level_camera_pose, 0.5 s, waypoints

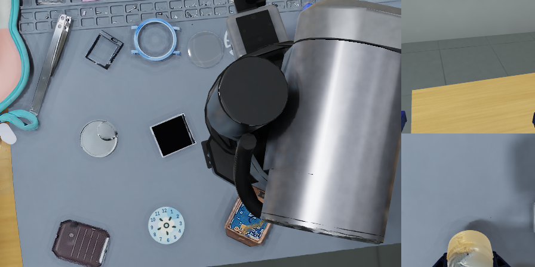R 114 655 -6, 1 100 0, 97 -1 26, 35. L -218 490 229, 13 29 95, 99 -4 -12, 103. Camera 703, 8 100 1, 100 -8 0
R529664249501600500597499526035 L445622307513529595599496488103

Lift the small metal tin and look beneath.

R527670254501600500597499525025
